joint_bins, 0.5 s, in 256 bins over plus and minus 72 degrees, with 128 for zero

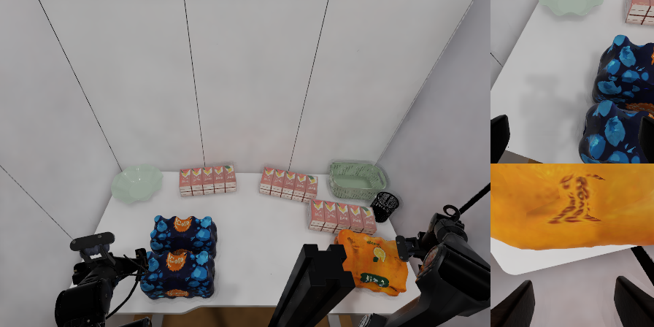R joints -42 96 -59 -12 53 -110, 208 -539 105, -6 -17 -98, 97 -25 -2, 60. L joints 18 26 -41 -1 65 1, 146 347 271, 65 21 -73, 28 -96 -2, 99. Camera -115 51 891, 70 -2 -72, 0 -100 3

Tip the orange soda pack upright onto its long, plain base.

139 129 139 125 118 142 152 128 128 128 128 128 128 255
